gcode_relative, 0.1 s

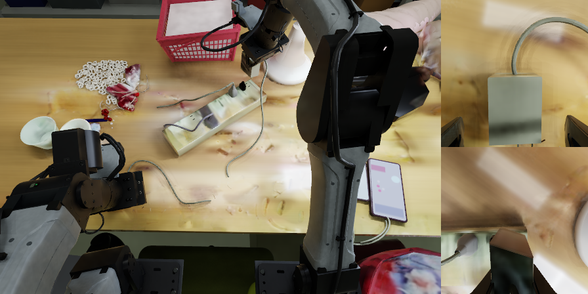R 503 -81 124, 24 19 -95, 60 -80 -1, 23. L 174 218 46, 33 7 -94, 22 -98 0, 77. Camera 19 -5 559, 47 1 -88, 1 -100 0

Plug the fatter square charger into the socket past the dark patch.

T1 G91 G1 X0.4 Y1.0 Z-2.0 A0.1 B-0.3 C0.0 S0.0
T2 G91 G1 X1.3 Y0.3 Z-4.3 A0.0 B0.0 C0.0 S77.8
